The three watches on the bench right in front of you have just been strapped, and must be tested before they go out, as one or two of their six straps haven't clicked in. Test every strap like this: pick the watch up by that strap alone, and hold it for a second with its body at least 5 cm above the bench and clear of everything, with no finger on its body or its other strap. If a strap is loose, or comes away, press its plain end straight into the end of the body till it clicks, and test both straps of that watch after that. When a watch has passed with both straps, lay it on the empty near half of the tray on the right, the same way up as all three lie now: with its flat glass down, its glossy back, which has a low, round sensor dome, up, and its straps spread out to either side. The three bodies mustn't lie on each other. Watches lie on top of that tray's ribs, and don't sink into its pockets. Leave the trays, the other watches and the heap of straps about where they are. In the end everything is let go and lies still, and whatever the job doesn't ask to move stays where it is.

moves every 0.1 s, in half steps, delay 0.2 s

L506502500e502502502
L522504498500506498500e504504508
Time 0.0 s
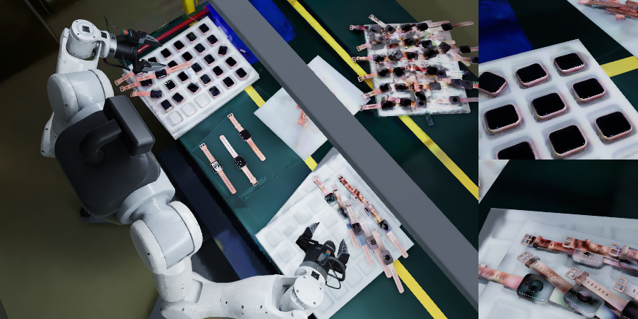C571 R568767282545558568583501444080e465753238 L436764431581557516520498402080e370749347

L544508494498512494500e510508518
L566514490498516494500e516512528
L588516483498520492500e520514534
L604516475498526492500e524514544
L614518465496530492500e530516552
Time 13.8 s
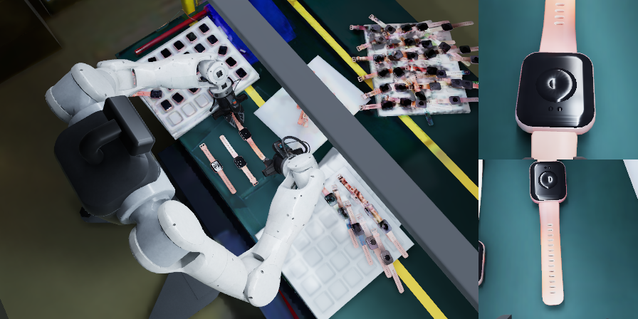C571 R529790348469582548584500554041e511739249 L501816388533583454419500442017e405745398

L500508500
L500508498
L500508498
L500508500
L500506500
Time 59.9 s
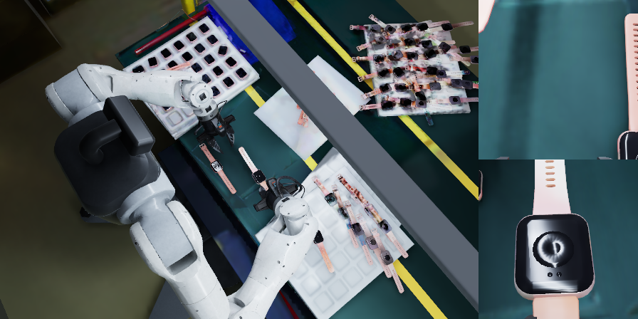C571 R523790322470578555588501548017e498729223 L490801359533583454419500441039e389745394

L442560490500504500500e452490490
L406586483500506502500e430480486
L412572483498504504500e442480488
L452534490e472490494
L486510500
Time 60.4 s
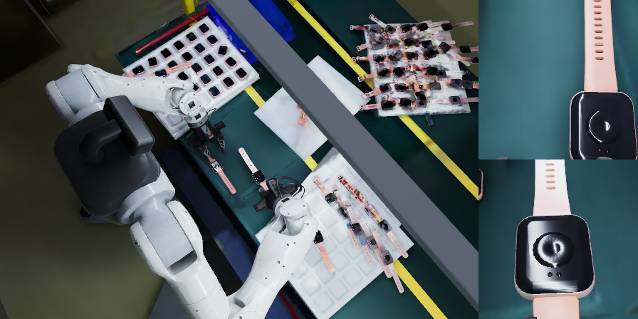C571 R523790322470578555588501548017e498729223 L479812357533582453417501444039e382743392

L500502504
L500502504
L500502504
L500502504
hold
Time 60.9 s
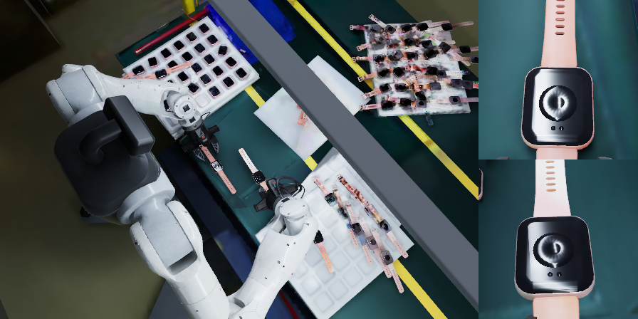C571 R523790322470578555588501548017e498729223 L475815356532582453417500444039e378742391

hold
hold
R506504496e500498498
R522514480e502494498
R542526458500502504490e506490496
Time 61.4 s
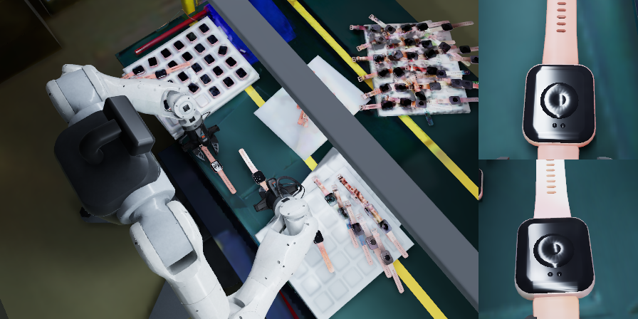C571 R523790321470578555588501548017e498729222 L475815356532582453417500444039e378742391

R564536434498506506490e508484494
R579542411496508506490e512480494
R589540393498510504490e514478492
R595534379500512500490e514474492
R593526371500514498490e514474492
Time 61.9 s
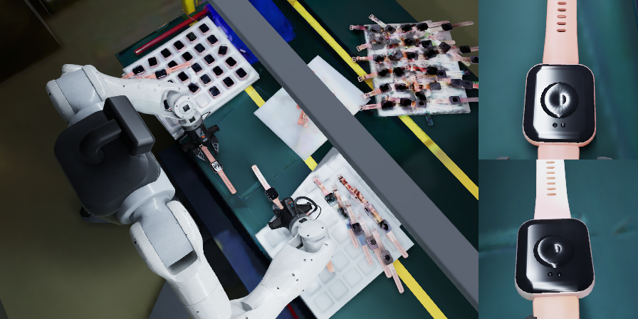C571 R536798306467577555589504546017e499726221 L475815356532582453417500444039e378742391

R585514369498514496490e514476494
R575506376498514494490e512478494
R561500392500512494490e510480496
R545496416500508494490e508486498
R528496450500506496490e506490500
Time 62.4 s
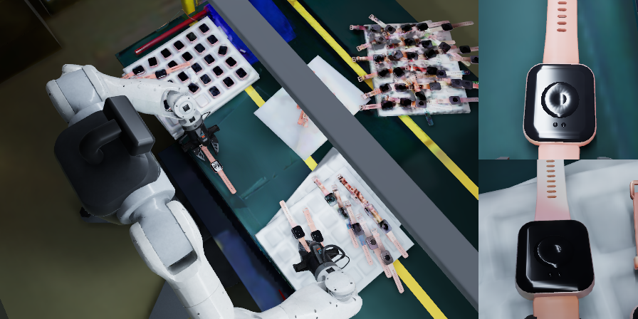C571 R556804274475577558593502537017e502721219 L475815356532582453417500444039e378742391

R514496482e502496500
R506498498
R502498504
R502498504
hold
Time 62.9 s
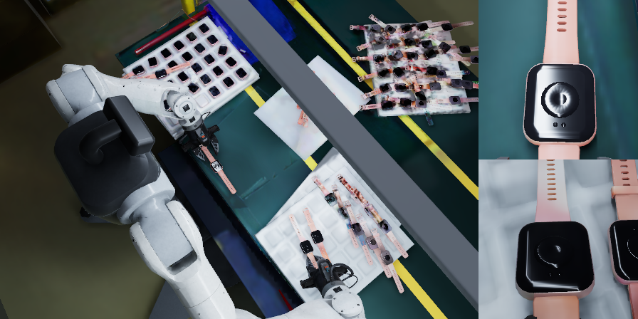C571 R560803265478578559594500534017e503719219 L475815356532582453417500444039e378742391

hold
hold
hold
hold
hold
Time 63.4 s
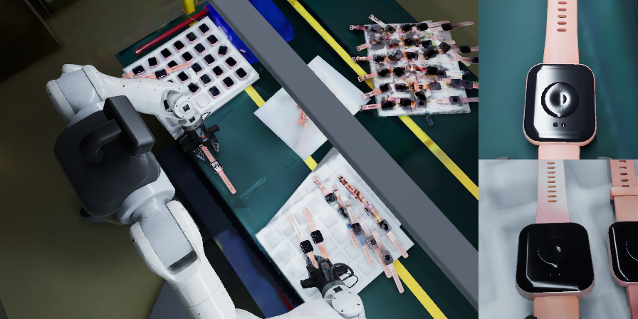C571 R560803265479578559594500534017e503719219 L475815356532582453417500444039e378742391

R500506500498500500490 L498502502
R500514500 L498504502500498500500
R500516500496500498490 L496506500
R500516502e504494500 L494506498
R496514500496500500490 L496506498500498502500
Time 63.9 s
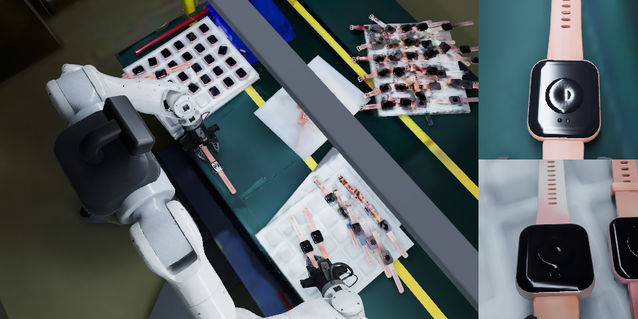C571 R561805265479579558594500534017e503719220 L475816357532582453417501444039e378741391

R502510496 L496506498
R504506496 L496504498
R500508498498500498490 L498504496
R498510498 L498504496
R496510496496498500490 L500504496
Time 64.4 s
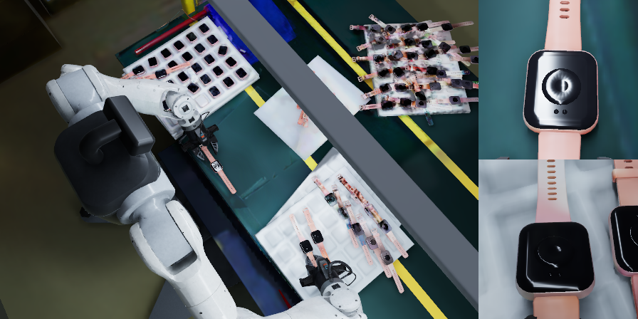C571 R561807266480580557594500534017e504719220 L474817357532583454418500443039e378741391

R498510498 L500504494
R500508500 L500504494
R498510498498500500490e506492500 L500504496
R498510498e506490498 L500504496
R502506496496500498490 L500504496
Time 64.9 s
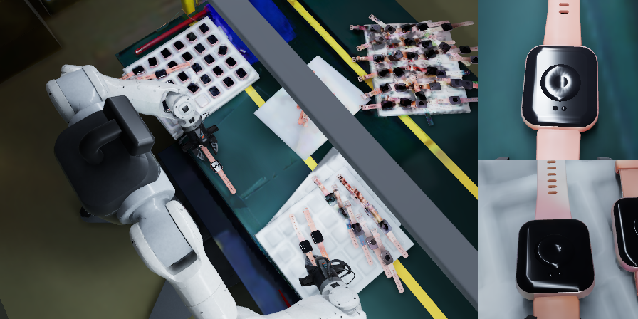C571 R560809266480581555594500534017e504720221 L474818357532583454418500443039e378742391

R504504498 L500504496
R500506496 L500504496
R498510494 L500502494
R498510498498500500490 L500502494
R498506498 L500502496
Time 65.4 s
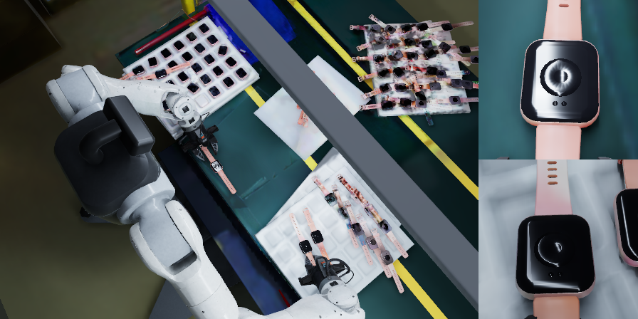C571 R561811266481582554594500534017e505719221 L474819357532583454418500443039e378742390

R498504500 L500502496
L500500496
L500500496
hold
hold
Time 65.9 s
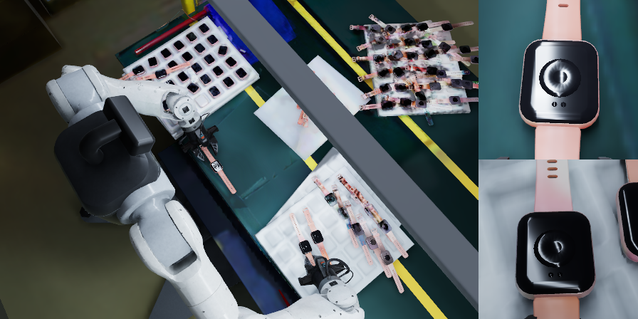C571 R561812265481582554594500534017e505719221 L474819357532583454418500443039e378742390

hold
hold
hold
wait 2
R500500498500500500523 L500500498500500500461
R500500498500500500523 L500500498500500500461
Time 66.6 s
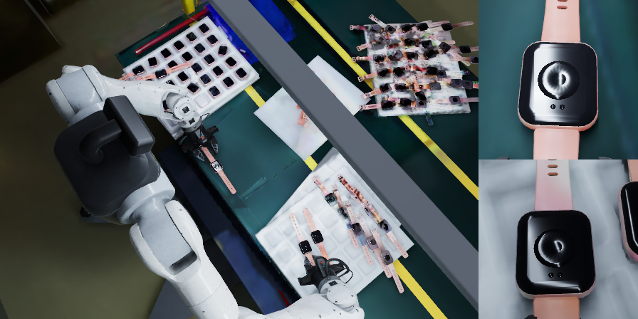C571 R561812265481582553594500534017e505719221 L474819357532583454418500443039e378742390

R500500500500500500518 L500500500500500500475
L500500500500500500483
L500500500500500500483
L500500500500500500483
hold
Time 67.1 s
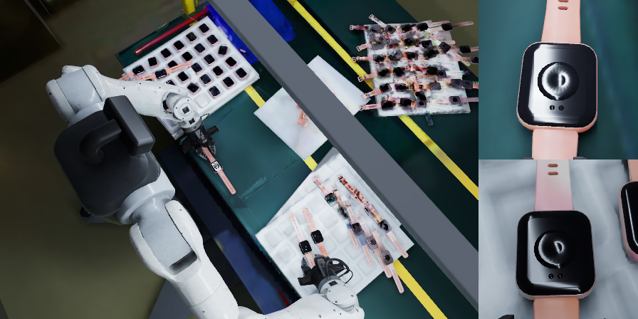C571 R561812265481582553594500534039e505719221 L474819356532583454418500443018e378742390

R500492500 L500488500
R500482500 L500476500
R502476498 L502468502
R502476496 L502468502
R502478496 L500470502
R502480496 L500472500
R502476494 L500470500
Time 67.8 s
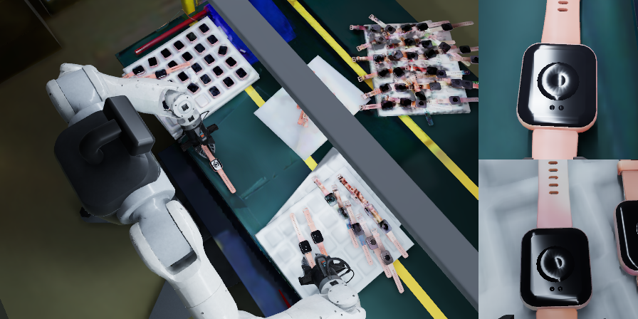C571 R560808266480582554594500534039e505716219 L474813356532583454418500443018e377741392

R504472492 L502468500
R504470488 L502468502
R504470488 L502468502
R504472488 L502468504
R502474490 L502470502
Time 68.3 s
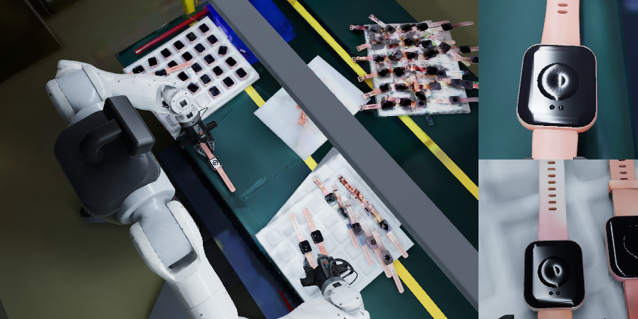C571 R561801265481582554594500534039e505711217 L474805356532583454418499443018e376739393

R500484494 L502482502
R500494496 L502492502
L502496502
L502496502
hold
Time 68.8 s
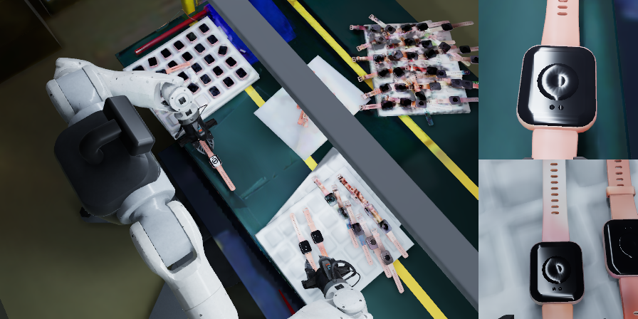C571 R561798263480582553594500534039e505707216 L474802356532583454418500443018e376738394

hold
hold
R494502506e500500500
R476512524498496504500e496506500
R448522544496490508500e494516500
R426526570498488510500e488526500
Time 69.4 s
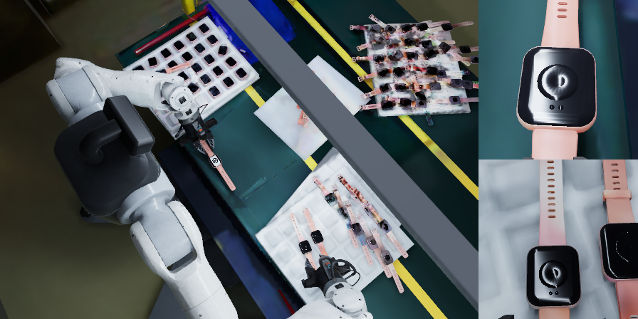C571 R560798265480583552594501534039e505708215 L474801356532583454418500443018e376737394

R407528587500486512500e484532500
R391526597500484512500e480536500
R383514605500484508500e476538500
R379500607500484504500e470540498
R379490601502486502500e468540498
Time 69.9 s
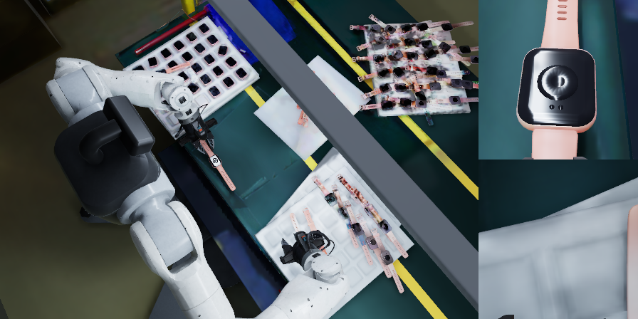C571 R540804284468582547589509544039e502713216 L474801356532583454418500443018e376737394

R385478597504488498500e466538500
R395468587506490494500e466534500
R409458577508494494500e466530500
R422456563508496494500e468526500
R440460550506498494500e474522500
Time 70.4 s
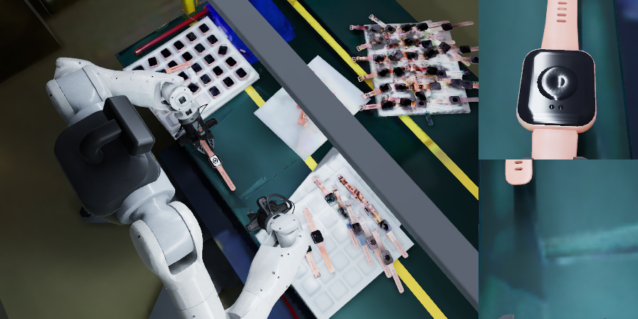C571 R513799307466583544585506553039e494722215 L474801356532583454418500443018e376737394

R456468536506500494500e480516500
R474478524504500496500e486510500
R488492508e492506500
R496498502
hold
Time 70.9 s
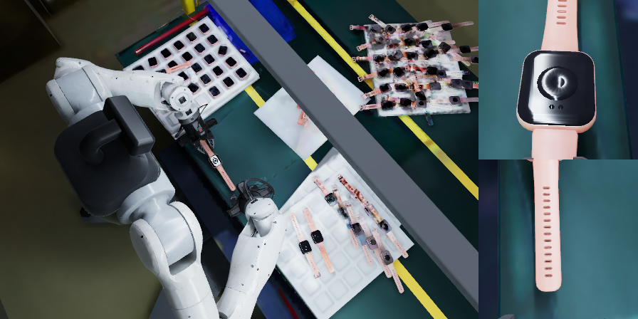C571 R502791317470583547585500553039e489726215 L474801356532583454418500443018e376737394

hold
hold
hold
L502530502e502508492
L502584502e508522480
